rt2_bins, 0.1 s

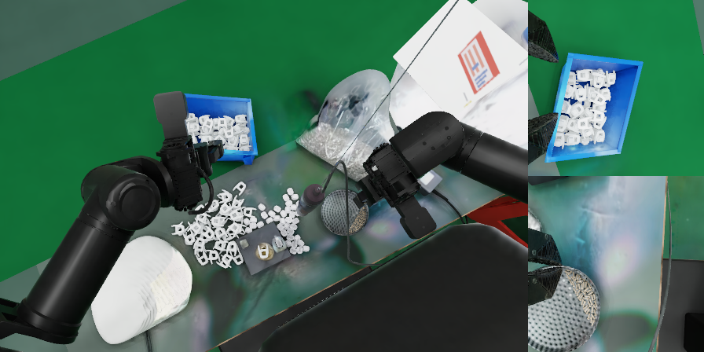R 201 -245 37, -7 0 -100, -7 100 0, 2. L 458 57 160, 45 -14 -88, -30 -95 1, 60. Camera 171 38 981, 20 -10 -98, -45 -89 0

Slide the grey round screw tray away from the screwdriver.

0 122 119 128 127 129 123 255 128 128 128 128 128 128 94
